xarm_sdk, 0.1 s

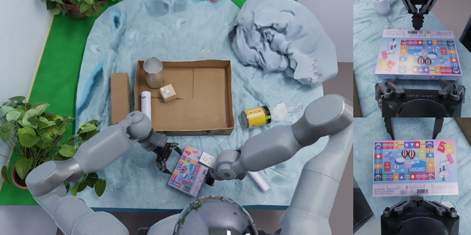R 281 -62 34, 8 17 -98, 90 -45 0, 0. L 335 59 27, -25 -50 -83, -90 44 1, 92. Camera 4 60 1302, 40 0 -92, 1 -100 0
right.set_servo_cartesian([280.7, -61.8, 34.1, -179.9, -10.8, 63.5])
right.set_gripper_position(0)
left.set_servo_cartesian([335.2, 59.4, 26.8, 179.3, -34.1, -115.5])
left.set_gripper_position(767)

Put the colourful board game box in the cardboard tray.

right.set_servo_cartesian([284.5, -55.1, 42.3, -180.1, -12.1, 63.7])
left.set_servo_cartesian([332.3, 50.7, 36.7, 180.1, -35.1, -116.5])
left.set_gripper_position(766)
